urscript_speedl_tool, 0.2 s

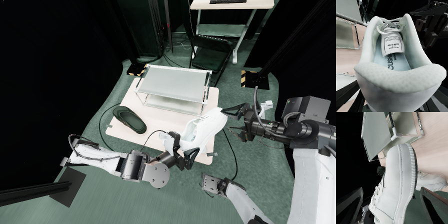R 193 412 157, -62 58 53, 40 82 -42, 97. L 31 448 66, 80 32 51, 59 -60 -54, 81. Camera 717, -11 89 45, 99 13 0

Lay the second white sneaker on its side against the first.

speedl(in_tool([0.000, 0.000, 0.000, 0.00, 0.00, 0.00]), a=5) # right
rq_move(0) # right
speedl(in_tool([-0.001, 0.004, -0.001, -0.02, 0.00, 0.02]), a=5) # left
rq_move(151) # left
